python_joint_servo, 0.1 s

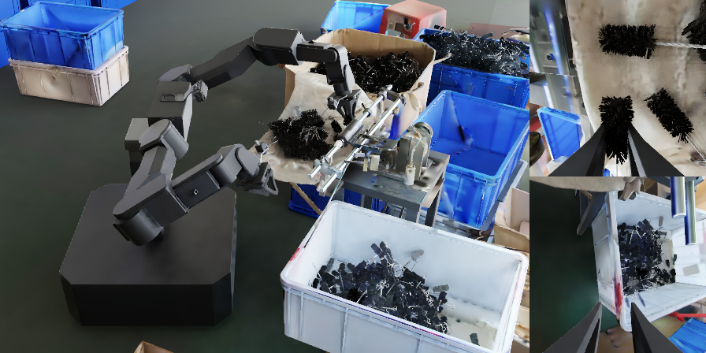R joints -121 94 91 -105 -86 49 76, 440 -436 93, 60 14 -79, 73 -49 47, 29. L joints 115 -2 -113 37 42 -78 -9, 717 26 73, 27 -18 -94, -82 47 -33, 19. Torso joints 299. Base. Camera 422 -1825 1095, 0 83 -56, 100 0 0
right.servo_j([-2.117, 1.639, 1.596, -1.839, -1.500, 0.860, 1.329])
right.gripper.move(0.029)
left.servo_j([2.007, -0.036, -1.981, 0.652, 0.731, -1.358, -0.154])
left.gripper.move(0.019)
torso.move(0.299)
base.move(0.000, 0.000, 0.000)

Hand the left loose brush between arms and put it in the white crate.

right.servo_j([-2.118, 1.639, 1.595, -1.841, -1.500, 0.860, 1.329])
right.gripper.move(0.030)
left.servo_j([2.029, -0.036, -2.004, 0.656, 0.735, -1.360, -0.142])
left.gripper.move(0.000)
